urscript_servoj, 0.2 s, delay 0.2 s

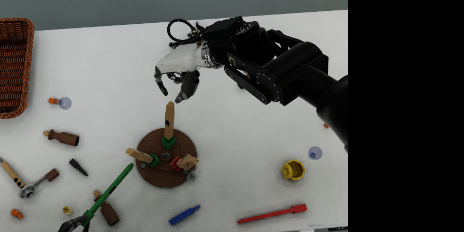R joints 88 -4 -23 41 -61 24 21, 452 -15 169, -60 44 -67, 70 69 -17, 24, tips -66 119 166, -74 168 184, -68 118 134, -87 121 123, -107 124 112. L joints -17 58 -1 -118 -56 4 -16, 224 183 95, 92 -38 -9, -17 -17 -97, 15, tips 29 117 189, 31 170 199, 38 127 148, 59 132 142, 80 136 135. Camera 102 10 931, 37 -3 -93, -9 -100 0
servoj([1.5324, -0.0691, -0.4076, 0.7111, -1.0697, 0.4151, 0.3588]) # right
rq_move(188) # right
set_thumb([-0.066, 0.119, 0.166]) # right
set_index([-0.074, 0.168, 0.184]) # right
set_middle([-0.068, 0.118, 0.134]) # right
set_ring([-0.087, 0.121, 0.123]) # right
set_little([-0.107, 0.124, 0.112]) # right
servoj([-0.2936, 1.0102, -0.0228, -2.0560, -0.9838, 0.0654, -0.2835]) # left
rq_move(215) # left
set_thumb([0.029, 0.117, 0.189]) # left
set_index([0.031, 0.170, 0.199]) # left
set_middle([0.038, 0.127, 0.148]) # left
set_ring([0.059, 0.132, 0.142]) # left
set_little([0.080, 0.136, 0.135]) # left

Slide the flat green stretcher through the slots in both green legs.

servoj([1.5068, -0.0613, -0.4098, 0.7129, -1.0753, 0.3911, 0.3514]) # right
rq_move(172) # right
set_index([-0.074, 0.167, 0.184]) # right
servoj([-0.2952, 1.0077, -0.0236, -2.0527, -0.9860, 0.0672, -0.2856]) # left
rq_move(255) # left
set_index([0.031, 0.171, 0.199]) # left
